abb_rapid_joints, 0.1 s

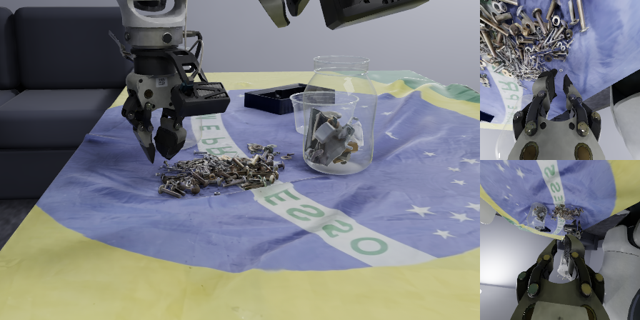R joints 45 -44 -69 -83 123 44 36, 447 -256 243, 4 61 -79, -95 -22 -21, 13. L joints 15 -75 15 -88 16 17 -66, 314 26 33, -1 0 -100, -87 -49 1, 11. Camera 371 -774 266, 7 95 -29, 100 -7 0
T_ROB_R: MoveAbsJ [44.6,-43.8,-69.2,-83.3,123.4,44.2,35.7], vmax, fine, tool0;
T_ROB_R: g_MoveTo 13.4;
T_ROB_L: MoveAbsJ [14.7,-74.6,15.1,-88.5,15.8,17.4,-66.1], vmax, fine, tool0;
T_ROB_L: g_MoveTo 10.8;

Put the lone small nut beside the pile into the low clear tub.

T_ROB_R: g_MoveTo 14.9;
T_ROB_L: MoveAbsJ [15.5,-76.2,16.0,-86.4,16.6,17.2,-65.3], vmax, fine, tool0;
T_ROB_L: g_MoveTo 10.6;
